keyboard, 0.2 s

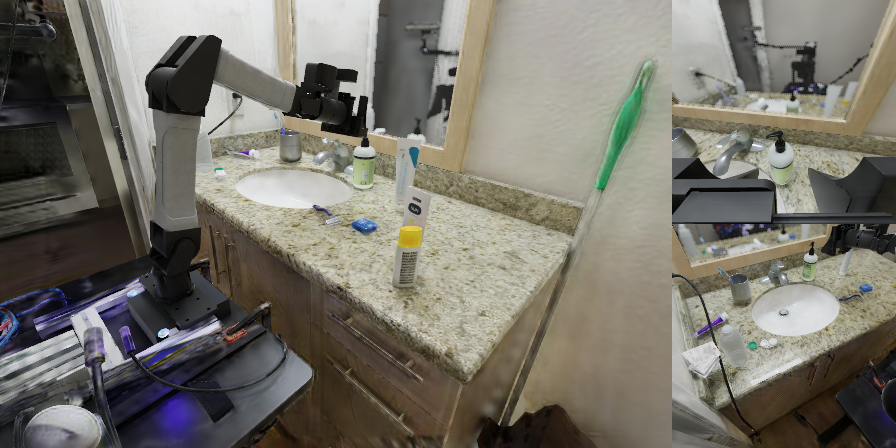R 50 191 941, 56 22 80, 82 1 -57, 74. Camera 374, 1 45 89, 100 -2 0

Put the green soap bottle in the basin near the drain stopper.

> d3 f2 w5
